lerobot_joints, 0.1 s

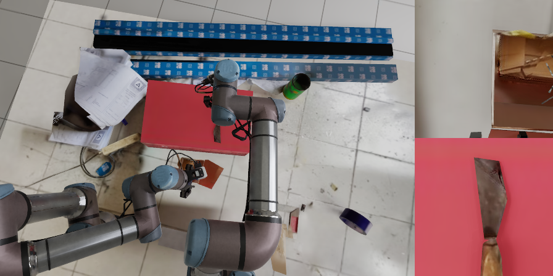R joints 100 -61 68 -92 -89 1, 640 -70 224, -8 0 -100, -16 99 1, 47. L joints 29 -93 127 -138 -95 25, 315 -35 146, 2 -25 -97, 100 7 0, 30. Camera 325 -96 1211, 18 4 -98, 26 -97 0
{"right_j1.pos": 99.5, "right_j2.pos": -60.6, "right_j3.pos": 68.3, "right_j4.pos": -92.4, "right_j5.pos": -88.9, "right_j6.pos": 1.1, "right_grip.pos": 54, "left_j1.pos": 28.6, "left_j2.pos": -92.5, "left_j3.pos": 127.0, "left_j4.pos": -137.6, "left_j5.pos": -95.5, "left_j6.pos": 24.6, "left_grip.pos": 34}

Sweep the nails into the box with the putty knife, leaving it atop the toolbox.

{"right_j1.pos": 99.5, "right_j2.pos": -61.0, "right_j3.pos": 66.7, "right_j4.pos": -90.7, "right_j5.pos": -88.9, "right_j6.pos": 1.1, "right_grip.pos": 54, "left_j1.pos": 26.3, "left_j2.pos": -92.0, "left_j3.pos": 119.0, "left_j4.pos": -122.8, "left_j5.pos": -91.8, "left_j6.pos": 22.9, "left_grip.pos": 34}
